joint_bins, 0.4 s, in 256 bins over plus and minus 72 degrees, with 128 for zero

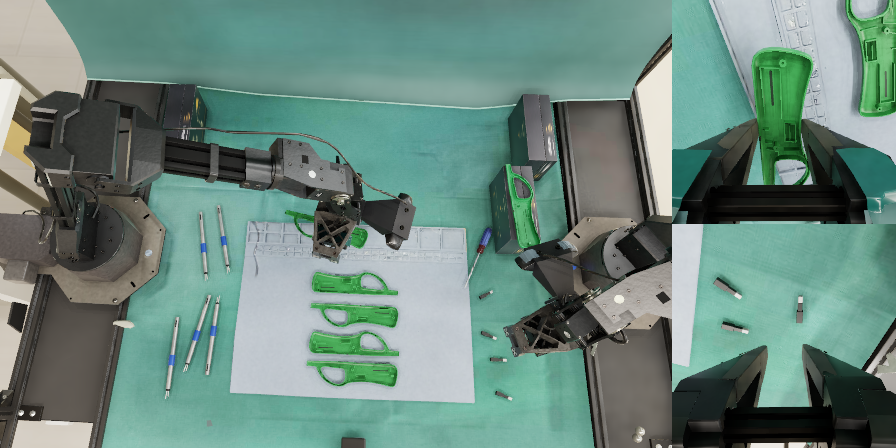R joints 36 -19 54 0 53 108, -125 -297 77, -2 3 -100, 32 -95 -3, 25. L joints 7 21 8 0 62 20, 47 43 59, 0 1 -100, -97 23 0, 30. Camera -236 27 890, 33 2 -94, 5 -100 0

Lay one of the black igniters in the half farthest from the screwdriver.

128 131 130 129 123 128 97 123 138 118 127 128 105 74
